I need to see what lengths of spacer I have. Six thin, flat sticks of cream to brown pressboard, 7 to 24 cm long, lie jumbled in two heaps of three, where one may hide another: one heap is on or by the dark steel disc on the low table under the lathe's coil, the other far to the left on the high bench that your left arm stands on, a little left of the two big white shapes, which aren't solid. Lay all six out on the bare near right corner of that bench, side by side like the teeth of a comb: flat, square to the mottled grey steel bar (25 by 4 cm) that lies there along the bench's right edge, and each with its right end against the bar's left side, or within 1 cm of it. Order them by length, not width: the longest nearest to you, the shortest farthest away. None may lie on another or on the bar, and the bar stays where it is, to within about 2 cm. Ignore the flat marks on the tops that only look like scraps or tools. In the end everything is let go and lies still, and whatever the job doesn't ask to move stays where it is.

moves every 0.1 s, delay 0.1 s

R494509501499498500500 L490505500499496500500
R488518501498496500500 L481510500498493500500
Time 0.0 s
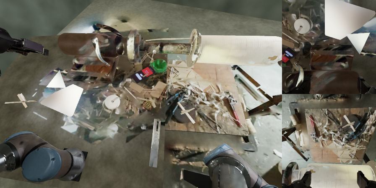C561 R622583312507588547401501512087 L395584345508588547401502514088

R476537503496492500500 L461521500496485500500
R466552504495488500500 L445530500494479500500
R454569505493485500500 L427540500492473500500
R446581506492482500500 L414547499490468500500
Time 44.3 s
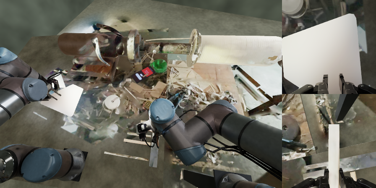C561 R504669281500600500468500405021 L364652333500600500449500414023

R399523451500486500490 L378507521500508500500
R413526460500488500490 L378512520500508500500
R425528468500489500490 L379517520500508500500
R448522478500492500490 L380524521500509500500
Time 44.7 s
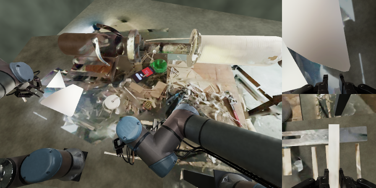C561 R481674271500600500479500402021 L336653339500600500443500418023

R467515486500495500490 L382531522500509500500
R482509493 L385539522500509500500
R491504496 L388546523500509500500
R495502498 L395552523500509500500
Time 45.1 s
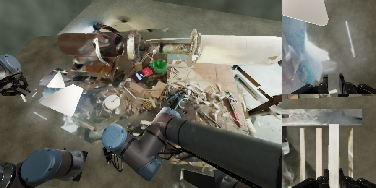C561 R474678268500600500483500401021 L308660345500600500437500422023

R497501499 L401557522500509500500
L416554519500507500500
L430549517500506500500
L452536511500504500500
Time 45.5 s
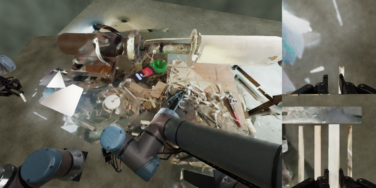C561 R473678267500600500484500401021 L285673350500600500432500427023

L470524507
L483514504
L492508502
L496504501
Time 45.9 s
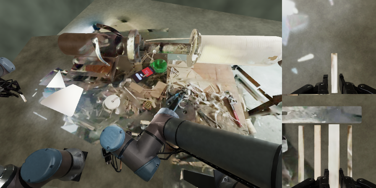C561 R473678267500600500483500401021 L278678352500600500431500428023

L498502501
L500501500
hold
hold
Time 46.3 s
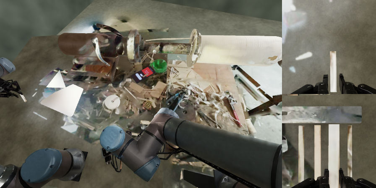C561 R473678267500600500483500401021 L277679352500600500430500428023

hold
hold
hold
hold
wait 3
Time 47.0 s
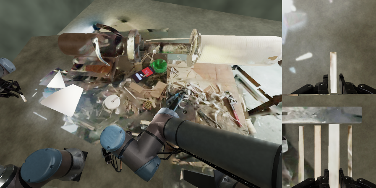C561 R473678267500600500483500401021 L278679352500600500431500428023

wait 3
R501506499 L500508500
R503513498500499500490 L500515499
R502516498 L500518499
R502518499 L501520499
R501515499 L501516499
R501512500 L500513499
